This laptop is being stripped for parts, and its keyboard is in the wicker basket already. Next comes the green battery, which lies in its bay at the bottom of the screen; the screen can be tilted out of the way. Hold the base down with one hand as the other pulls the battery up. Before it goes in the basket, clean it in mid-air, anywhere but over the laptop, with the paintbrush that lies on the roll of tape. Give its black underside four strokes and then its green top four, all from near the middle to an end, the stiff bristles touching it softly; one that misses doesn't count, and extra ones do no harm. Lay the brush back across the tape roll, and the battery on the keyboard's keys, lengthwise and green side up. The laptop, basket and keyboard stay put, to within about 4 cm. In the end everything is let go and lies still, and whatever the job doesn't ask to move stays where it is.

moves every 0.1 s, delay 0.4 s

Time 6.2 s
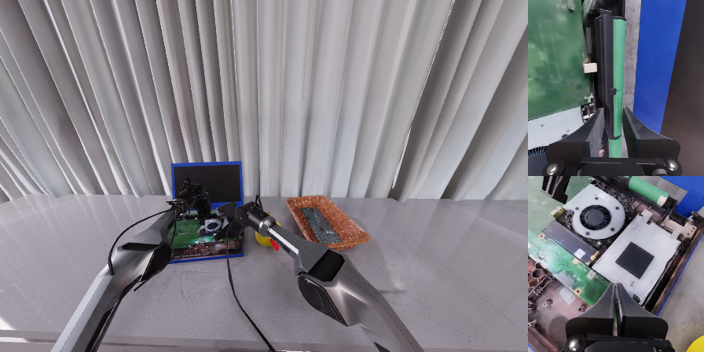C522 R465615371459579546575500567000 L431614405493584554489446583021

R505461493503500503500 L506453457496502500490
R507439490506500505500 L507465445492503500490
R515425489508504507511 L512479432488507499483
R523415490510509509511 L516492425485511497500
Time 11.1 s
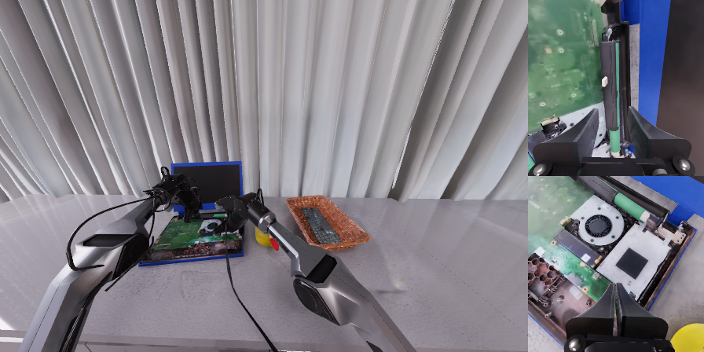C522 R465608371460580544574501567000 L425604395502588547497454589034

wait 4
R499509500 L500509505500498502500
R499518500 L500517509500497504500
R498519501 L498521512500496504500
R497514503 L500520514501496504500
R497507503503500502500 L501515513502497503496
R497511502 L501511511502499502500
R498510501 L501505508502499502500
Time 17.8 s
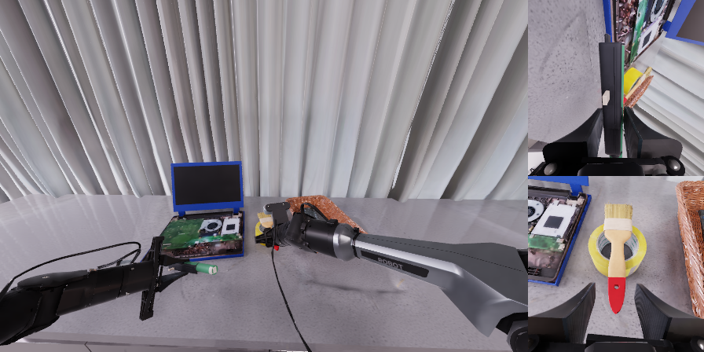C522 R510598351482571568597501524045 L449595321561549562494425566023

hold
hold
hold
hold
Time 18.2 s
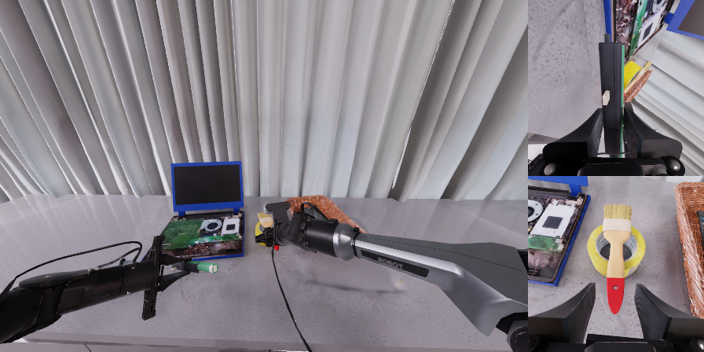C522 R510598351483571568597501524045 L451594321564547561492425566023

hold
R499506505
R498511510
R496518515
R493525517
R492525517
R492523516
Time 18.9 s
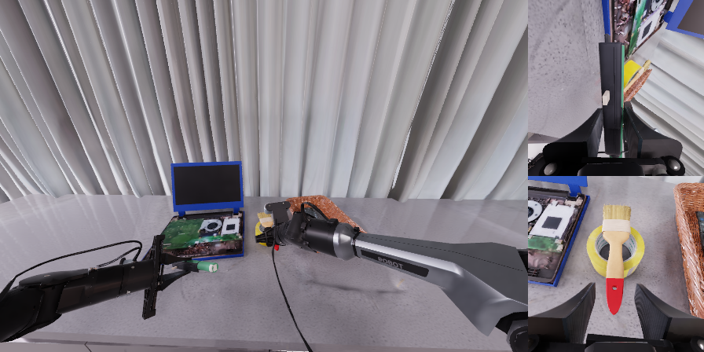C522 R511598351483571569597500524045 L451593321565546560492425566023

R494514511
R495508505
R496504502500500501460
R496502501500500501460
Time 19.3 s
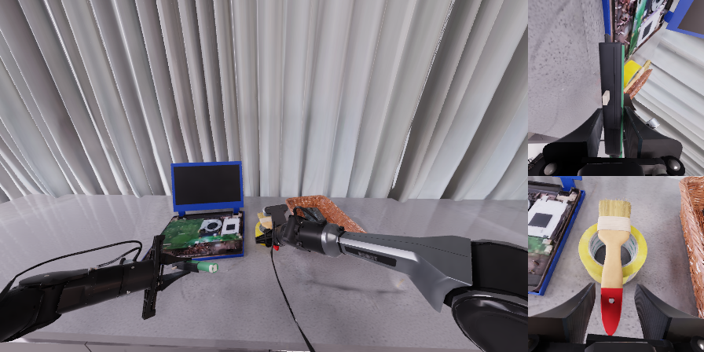C522 R510604357484571569597499524045 L451593321565546560492425566023

R497503500500500502470
R497503499499500502474
R497503499499500501474
R498503499499499500474
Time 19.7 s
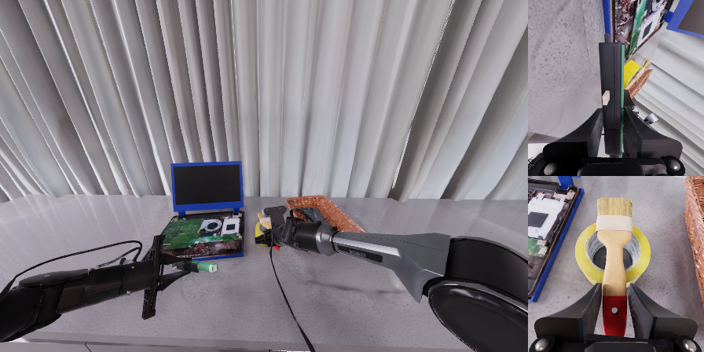C522 R509606359484571569597499524029 L451593321565547560492425566023

R498490495502499502490
R498477492504499504490
R496465480504497506490
R493455470505494507490
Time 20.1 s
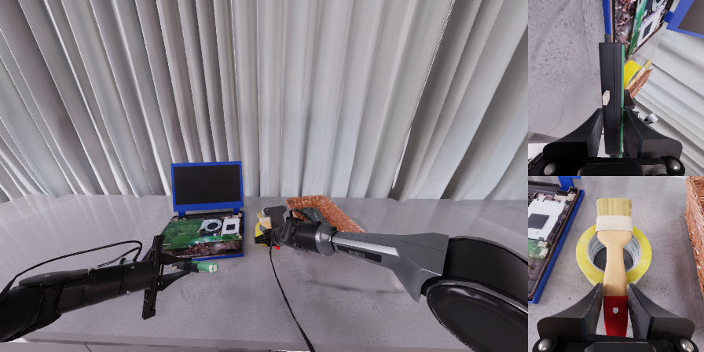C522 R509606359483570569597500524027 L451593321565547560492425566023

R485465448501488507490
R479482430496484506490
R473495418492480506490
R471500414491478506490
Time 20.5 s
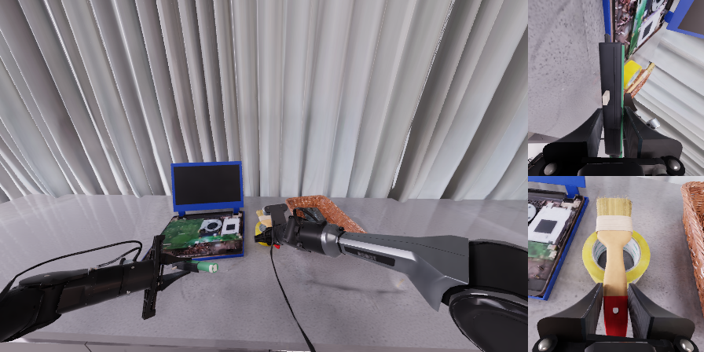C522 R509601356480568571597502525027 L451593321565547560492425566023

R469501413491477507490
R469501414492476507490
R470501416492475507490
R470501417492475507490
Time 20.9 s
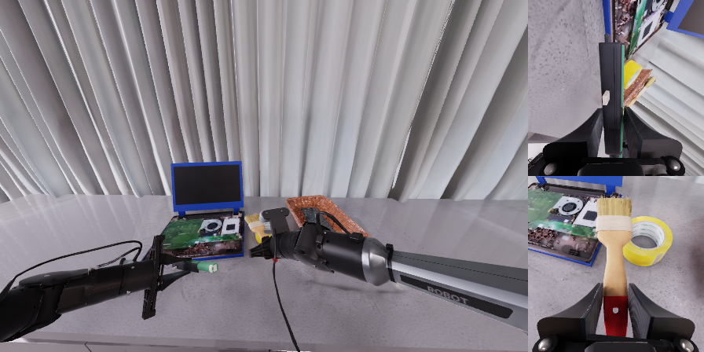C522 R502594334464569563591510541027 L451593321565547560492425566023

R475501433493479507490
R479500448494484506490
R486500471496491505490
R491499486498496504490
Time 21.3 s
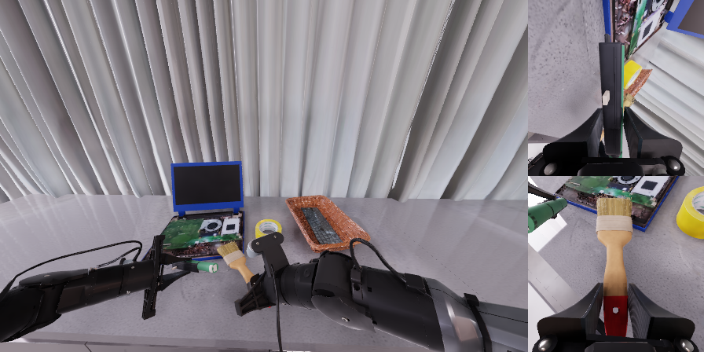C522 R494594305446572543576520563028 L451593321565547560492425566023

R494500495499499503490
R494500498
R495500499499500503490
R495500500499501503490
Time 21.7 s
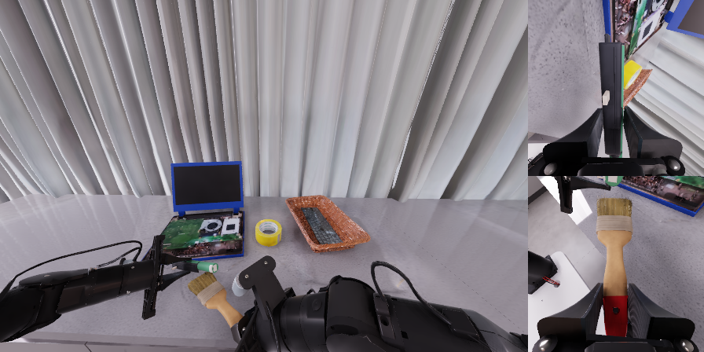C522 R489594289437572529563526573028 L451593321565547560492425566023

R496500500
R497500500
R498501499
R499502499
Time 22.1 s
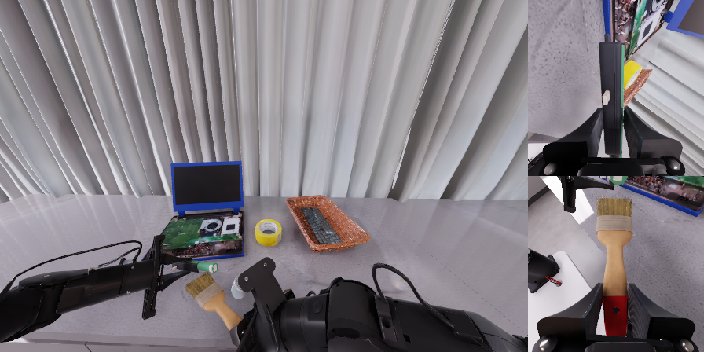C522 R488594289436571528562527574028 L451593321565547560492425566023

R499502500
R500502500
hold
hold
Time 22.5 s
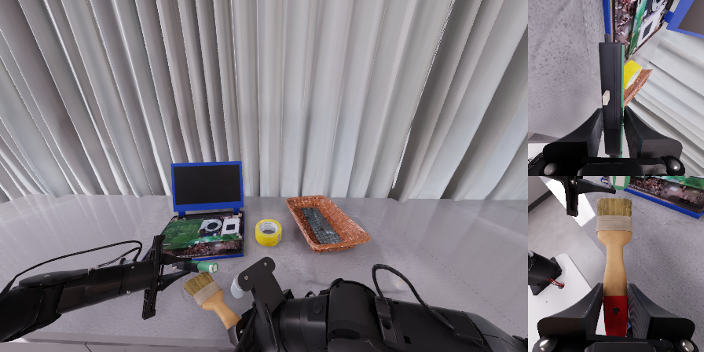C522 R488594288435570529562528573028 L451593321565547560492425566023

hold
hold
hold
hold
R496487506501503501490
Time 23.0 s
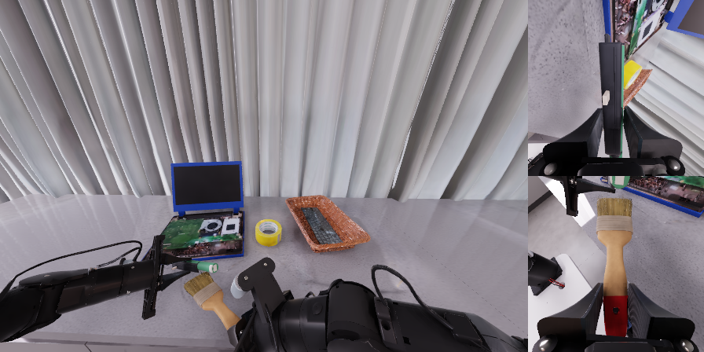C522 R488594288435570528562528573028 L451593321565547560492425566023

R492474512501507503490
R502471506502506505490
R516475497503503505490
R530479488504501507490
R538480482505499508490
R541480481506499510490
R540483481506498510490
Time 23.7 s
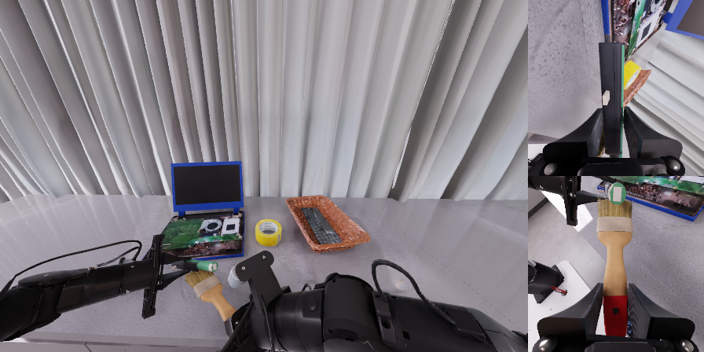C522 R487590289435569531566530569028 L451593321565546561492425566023

R533494482505497507490
R526504482504496504490
R505514491500497497490
R488518500498498491490
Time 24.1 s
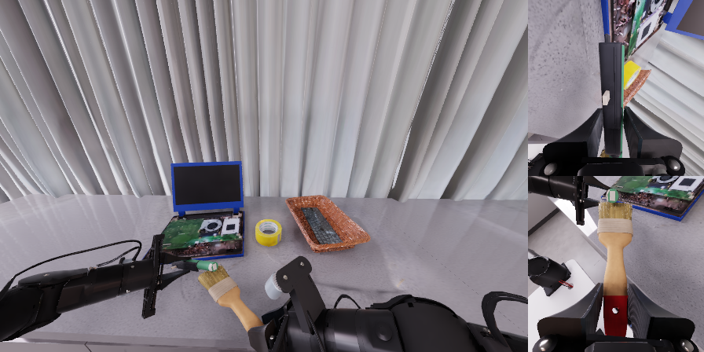C522 R499584283429562534563534570027 L451593321565546561492425566023

R466518515497500488490
R451517525496501486490
R450513529497502489490
R455506530499502493490
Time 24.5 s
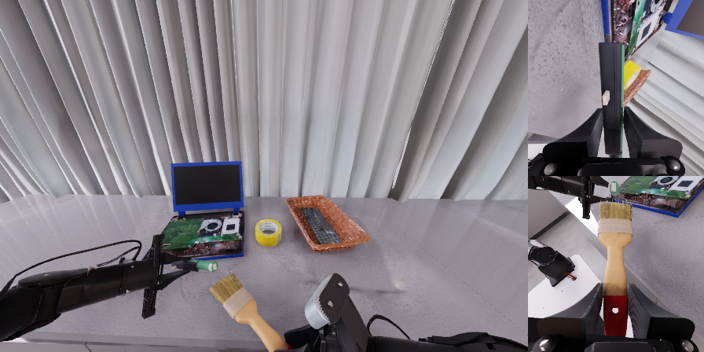C522 R506586278426559532559535573027 L451593321565546561492425566023

R470490526501503499490
R482476523504503504490
R503473510504502506490
R518477499504501506490
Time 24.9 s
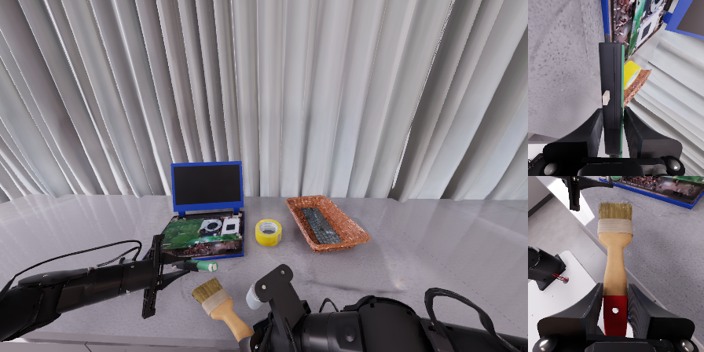C522 R492592285435570530565530570027 L451593321565546561492425566023

R531480489505500507490
R539480483505499509490
R541480481506499510490
R540482481506498511490
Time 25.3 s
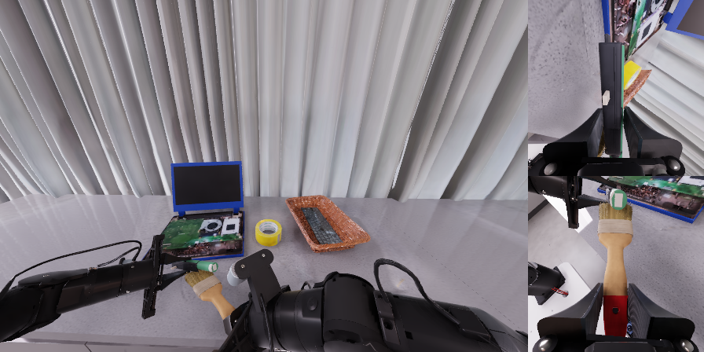C522 R487589289435569532566530569027 L451593321565546561492425566023

R532493482505498508490
R525504483504497504490
R505513493500497497490
R488518502498498492490
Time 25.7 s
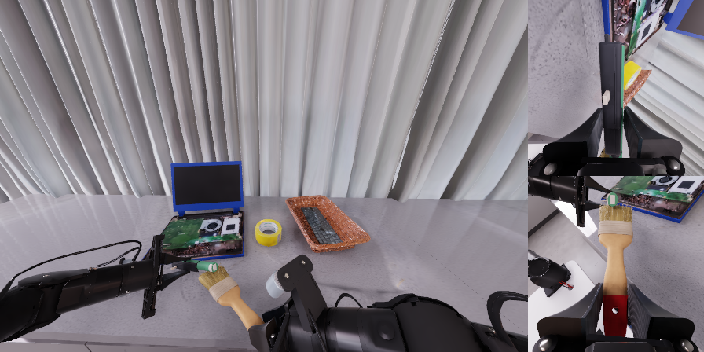C522 R499584284429561534563534570027 L451593321565546561492425566023

R466518515497500488490
R451516525496501486490
R449511529497502489490
R454506529499502493490
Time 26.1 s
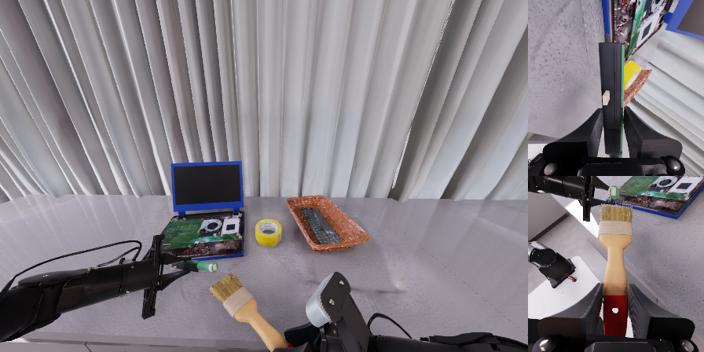C522 R506585279426558533559535573027 L451593321565546561492425566023

R470491526502503499490
R483477523504503504490
R503473511505502506490
R517475500505501507490
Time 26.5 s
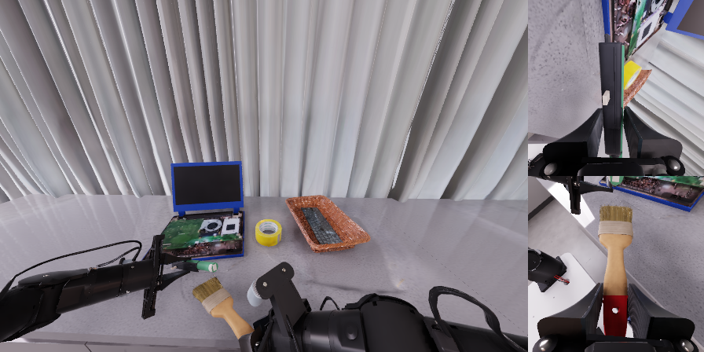C522 R492591285435570530565530570027 L451593321565546561492425566023

R531479489505500507490
R538479484505499508490
R540480482506499510490
R541482481507498511490
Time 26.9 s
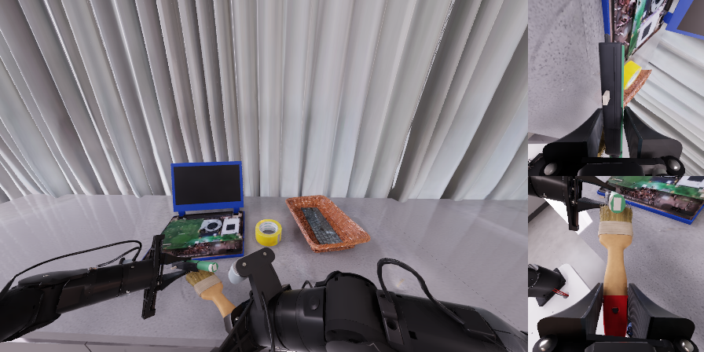C522 R487588290435568532566531568027 L451593321565546561492425566023

R533493482505497508490
R525503483504496504490
R504513492501497497490
R488518500498498492490
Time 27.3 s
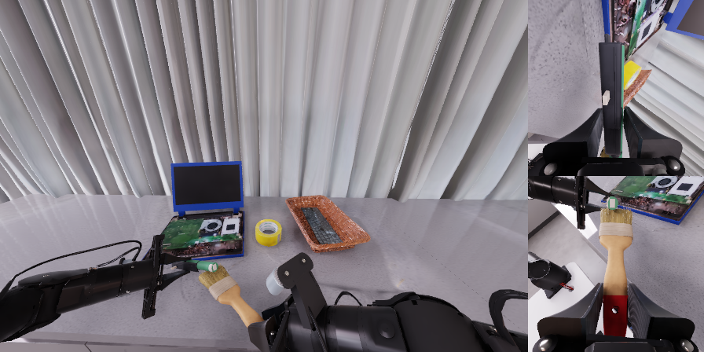C522 R499583284429561535563534570027 L451593321565546561492425566023

R466518514496500488490
R451516525496501487490
R449511529497502489490
R455506530499502493490
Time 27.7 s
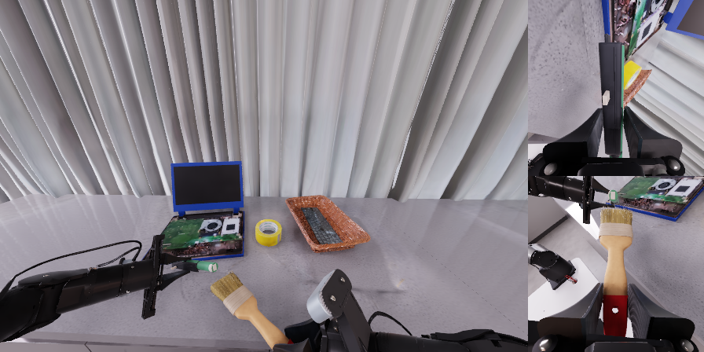C522 R506584279425557534559535572027 L451593321565546561492425566023

R470490526501503499490
R483476524504504504490
R503473511505502506490
R518476500505501506490
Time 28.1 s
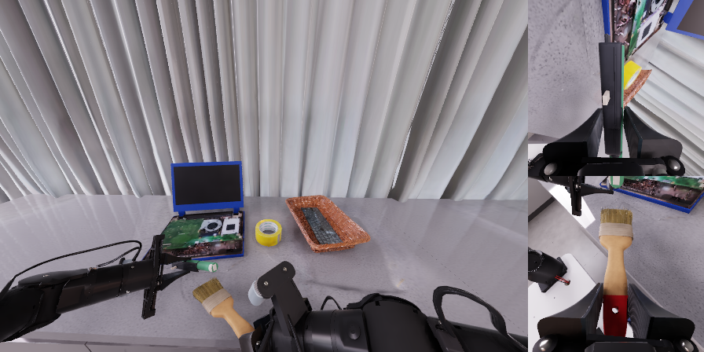C522 R492590285434569530564530570027 L451593321565546561492425566023

R531479490505500507490
R539479484505499509490
R541480482506499510490
R540482481507499511490
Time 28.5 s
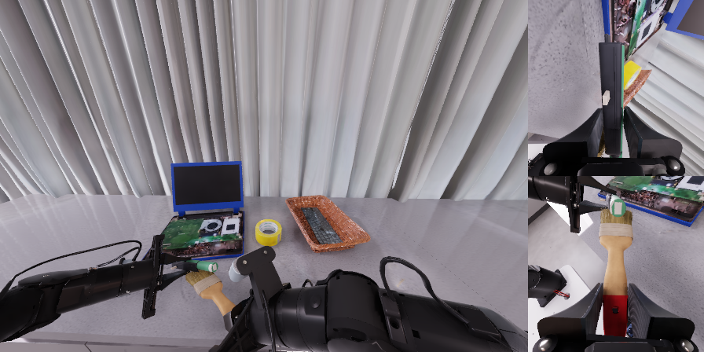C522 R487587290434568533566531569027 L451593321565546561492425566023

R533492482505498508490
R526501483504497505490
R519505487503497503490
R516505489503497503490
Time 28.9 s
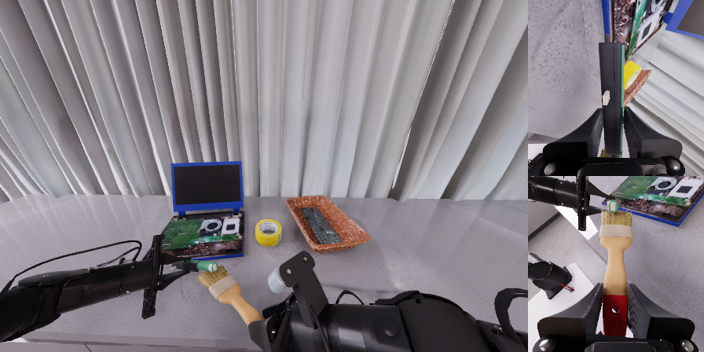C522 R499582284428560535563534570027 L451593321565546561492425566023

R513499498504497497490 L500500501502499504490
R511495506504497491490 L500499501504499508490
R512492513503496485490 L498498501509499516490
R514490516501495483490 L496496502513498523490
